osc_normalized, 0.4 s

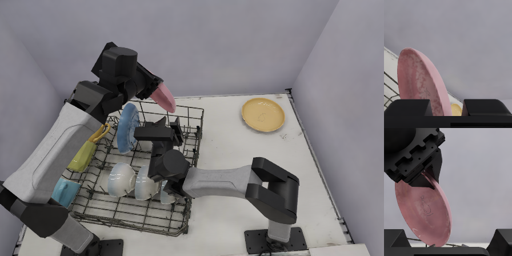R 319 19 283, 98 -15 15, -17 -98 13, 39. L 398 47 370, 86 -26 -44, 19 -64 74, 8. Camera -105 -21 844, 57 -3 -82, -6 -100 0

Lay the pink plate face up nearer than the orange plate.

[0.129, -0.009, 0.004, 0.010, 0.018, 0.002, -0.06, 0.000, 0.000, 0.000, 0.000, 0.000, 0.000, 1.00]
